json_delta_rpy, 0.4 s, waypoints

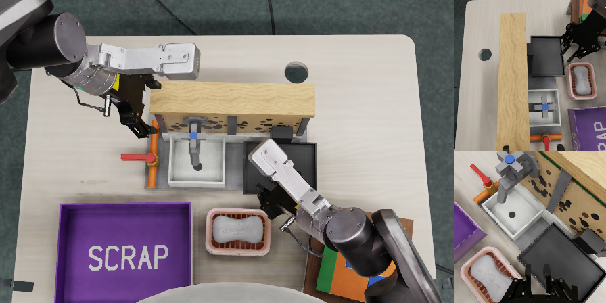R 330 -74 130, 47 41 -78, 69 -72 4, 17. L 437 118 240, -1 -39 -92, -100 5 -1, 68. Camera 145 -1 1092, 25 0 -97, -1 -100 0

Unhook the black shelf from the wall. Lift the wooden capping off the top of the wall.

{"right": {"position": {"x": 38.1, "y": -15.2, "z": 4.4}, "rotation": {"roll": 3.8, "pitch": -2.9, "yaw": -25.6}, "grip": 0.26}, "left": {"position": {"x": 15.5, "y": -73.3, "z": -5.6}, "rotation": {"roll": -3.9, "pitch": 0.4, "yaw": 0.2}, "grip": 1.00}}
